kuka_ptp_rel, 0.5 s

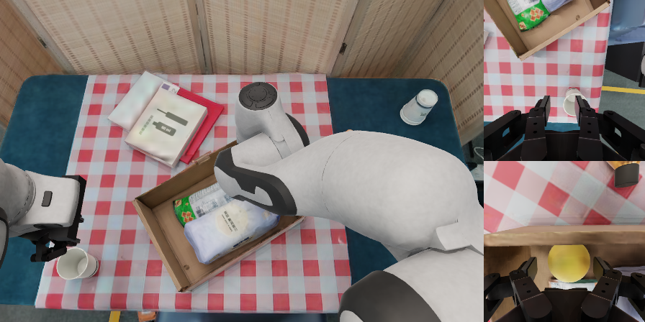R joints 4 27 16 -119 -14 145 42, 559 -56 70, 2 -1 -100, -85 -52 -1, 70. L joints -4 -39 10 -155 7 117 44, 335 288 281, 0 0 -100, -100 -3 0, 32. Camera 217 -30 869, 40 1 -92, 1 -100 -1

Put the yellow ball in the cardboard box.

R: PTP_REL {A1 -0.80, A2 -10.89, A3 1.40, A4 3.36, A5 5.87, A6 -13.47, A7 -3.66}
L: GRIP(31.8)
